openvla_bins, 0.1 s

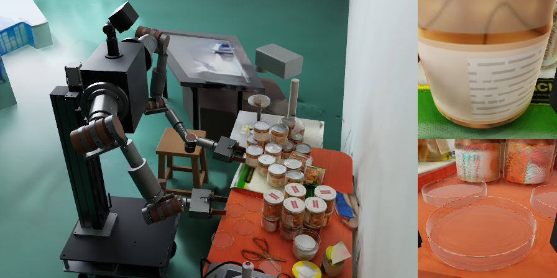R 65 291 1875, 100 9 -2, -7 56 -82, 72. L 177 82 2125, 95 30 -13, -28 54 -79, 72. Camera 1330, 0 -83 -56

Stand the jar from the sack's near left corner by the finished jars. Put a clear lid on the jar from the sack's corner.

129 129 128 128 128 128 255 129 128 128 128 128 128 255
